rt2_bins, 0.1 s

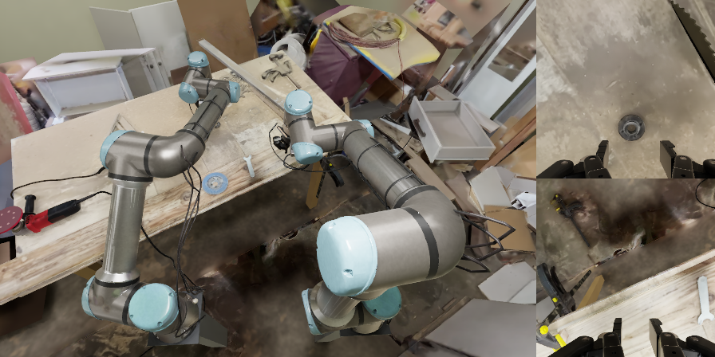R 522 -109 206, 25 0 -97, 0 100 0, 32. L 859 222 81, 10 -1 -99, 10 100 0, 56. Camera -143 -10 1034, 55 -1 -84, -4 -100 -2

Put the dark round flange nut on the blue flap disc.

0 128 128 128 128 128 128 162 129 128 118 128 128 128 92
